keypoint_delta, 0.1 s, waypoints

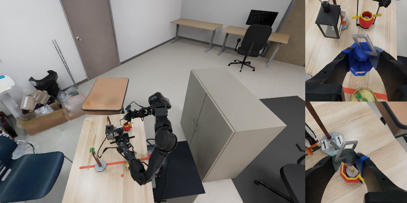R -251 949 860, -79 54 28, 33 0 94, 22. L -222 872 616, -22 53 82, 96 -4 29, 22. Camera 1116, 0 66 75, 100 0 0

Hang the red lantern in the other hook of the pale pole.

R525471490500499451474499429 L497512438456500489484499489
